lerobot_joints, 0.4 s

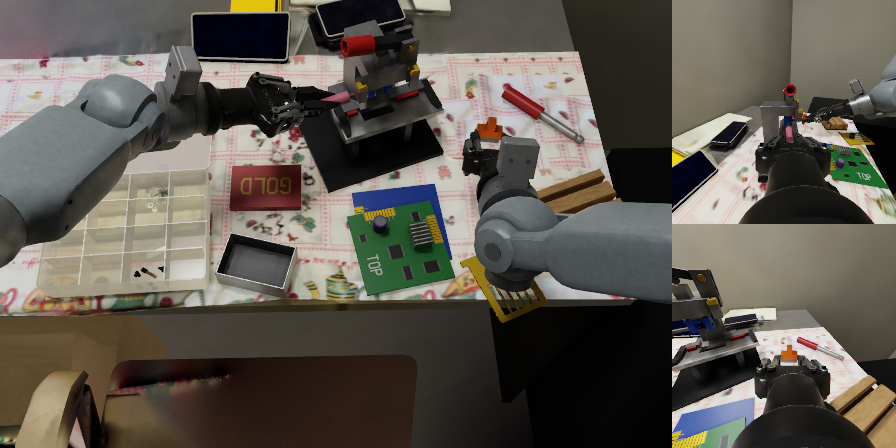R joints 31 51 -101 89 118 24 44, 689 -261 53, 85 -15 -50, -18 -98 -1, 38. L joints 155 69 -87 -43 -97 -16 48, 706 -22 135, 28 -90 -33, -95 -30 0, 16. Camera 111 13 876, 47 -3 -88, -7 -100 0
{"right_j1.pos": 31.0, "right_j2.pos": 51.1, "right_j3.pos": -101.5, "right_j4.pos": 89.3, "right_j5.pos": 118.0, "right_j6.pos": 24.2, "right_j7.pos": 44.0, "right_grip.pos": 37, "left_j1.pos": 154.7, "left_j2.pos": 68.7, "left_j3.pos": -87.0, "left_j4.pos": -42.8, "left_j5.pos": -97.4, "left_j6.pos": -16.1, "left_j7.pos": 48.4, "left_grip.pos": 16}

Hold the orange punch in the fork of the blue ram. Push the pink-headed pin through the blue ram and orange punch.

{"right_j1.pos": 33.2, "right_j2.pos": 49.6, "right_j3.pos": -100.9, "right_j4.pos": 93.9, "right_j5.pos": 113.4, "right_j6.pos": 20.5, "right_j7.pos": 41.1, "right_grip.pos": 0, "left_j1.pos": 153.4, "left_j2.pos": 65.7, "left_j3.pos": -84.9, "left_j4.pos": -45.4, "left_j5.pos": -97.9, "left_j6.pos": -17.4, "left_j7.pos": 49.1, "left_grip.pos": 0}
